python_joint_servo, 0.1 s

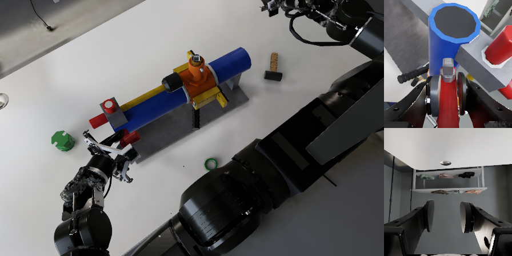R joints 19 64 -23 90 68 -18 -26, 419 -377 247, 90 -13 -42, 15 99 0, 44. L joints -2 -72 25 102 5 -20 -23, 286 212 203, 55 -71 -45, 71 10 70, 20. Camera -6 206 852, 30 -21 -93, -58 -82 0
right.servo_j([0.339, 1.108, -0.395, 1.579, 1.182, -0.312, -0.449])
right.gripper.move(0.044)
left.servo_j([-0.030, -1.261, 0.428, 1.785, 0.094, -0.354, -0.396])
left.gripper.move(0.020)

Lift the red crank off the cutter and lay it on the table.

left.servo_j([-0.073, -1.346, 0.468, 1.673, 0.306, -0.410, -0.477])
left.gripper.move(0.006)
